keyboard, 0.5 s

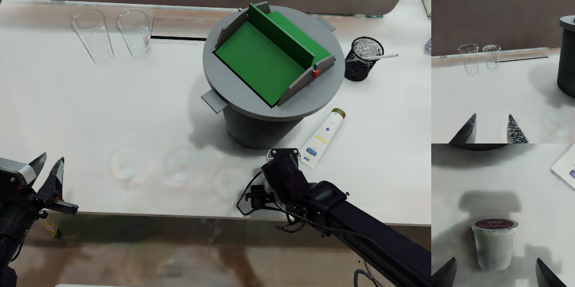R 165 743 238, -1 91 42, 100 0 3, 72. L -284 551 229, 23 17 96, 97 1 -24, 32. Camera 793, 2 90 44, 100 -2 0

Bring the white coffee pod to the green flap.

R> f19 w5 x3
